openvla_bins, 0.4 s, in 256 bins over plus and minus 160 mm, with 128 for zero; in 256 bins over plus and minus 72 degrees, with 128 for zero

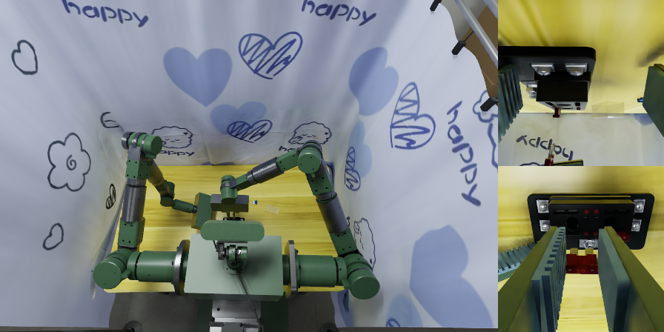R -79 223 1236, -1 60 80, 100 4 -2, 18. L -115 240 1286, 80 32 50, 3 -86 51, 66. Camera 1252, -1 -50 -86

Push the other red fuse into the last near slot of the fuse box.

126 131 131 128 128 128 11 128 128 128 128 128 128 197
